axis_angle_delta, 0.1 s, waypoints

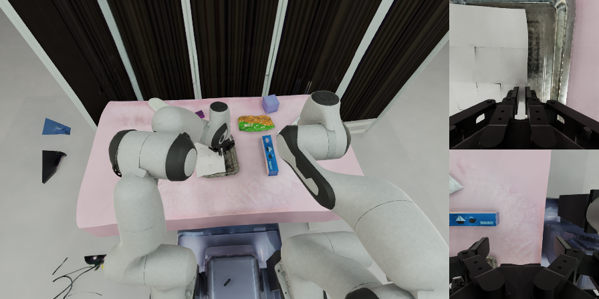R 324 -243 312, -1 -1 -100, -100 -3 1, 85. L 532 24 61, -3 -2 -100, 8 -100 2, 9. Camera -104 45 1101, 53 -3 -85, -6 -100 -1

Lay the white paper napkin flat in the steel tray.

left position: 1.4 -2.2 -1.6; rotation: 0.58 -0.74 0.35 2.2; gripper: 0.0
